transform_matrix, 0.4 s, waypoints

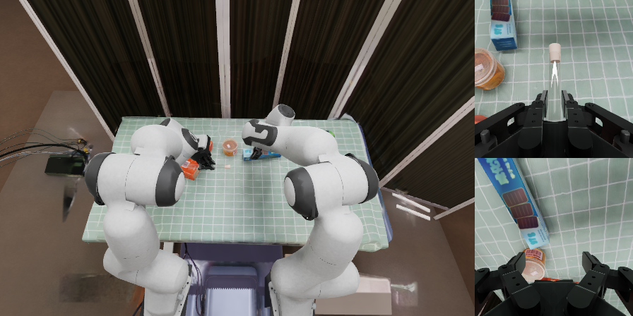R 565 -72 150, 7 30 -95, -99 14 -3, 78. L 489 122 117, -1 -51 -86, -100 0 2, 19. Camera -113 -8 1181, 52 1 -85, 6 -100 2
right matrix: -0.123 -0.990 0.071 0.565 -0.945 0.139 0.298 -0.072 -0.305 -0.031 -0.952 0.150; gripper: 0.078
left matrix: 0.011 -1.000 -0.014 0.489 -0.862 -0.003 -0.507 0.122 0.507 0.018 -0.862 0.117; gripper: 0.019

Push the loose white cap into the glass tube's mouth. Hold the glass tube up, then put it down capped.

right matrix: 0.082 -0.996 -0.032 0.610 -0.948 -0.088 0.305 -0.111 -0.307 0.005 -0.952 0.124
left matrix: 0.186 -0.977 0.105 0.484 -0.848 -0.213 -0.486 0.108 0.497 0.001 -0.868 0.119; gripper: 0.000
